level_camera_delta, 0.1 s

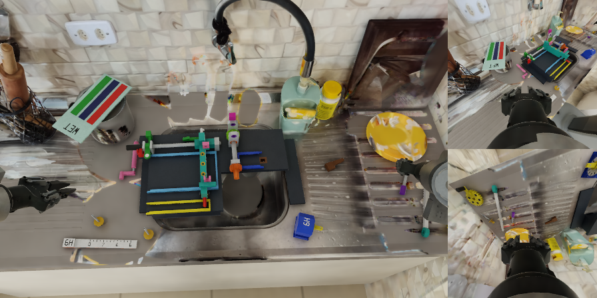R 473 819 401, 13 83 55, -97 -1 25, 30. L -379 793 328, 36 79 49, 79 1 -61, 22. Camera 952, 0 88 48, 100 0 0

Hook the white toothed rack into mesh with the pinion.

R545530463496502504499 L500500500500500500499
